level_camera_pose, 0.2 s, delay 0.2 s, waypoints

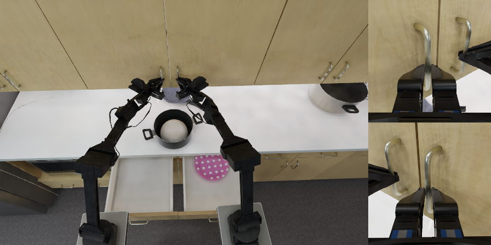R -35 761 746, -62 2 78, 78 0 62, 8. L -117 758 743, 56 2 83, 83 0 -56, 8. Camera 1179, -1 84 54, 100 1 0
R491690436438502578578500562008 L471689436556502583583500444008

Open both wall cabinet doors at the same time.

R493690428438501578578500562000 L470689427556501583583500444000
